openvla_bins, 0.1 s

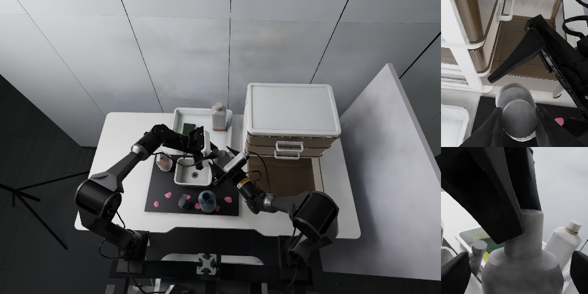R -2 36 917, -58 -66 48, 74 -67 -3, 85. L -18 20 889, 81 26 53, 7 85 -52, 27. Camera 1047, -1 -46 -89

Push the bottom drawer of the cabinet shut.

134 135 124 127 129 128 220 128 128 128 128 128 128 0
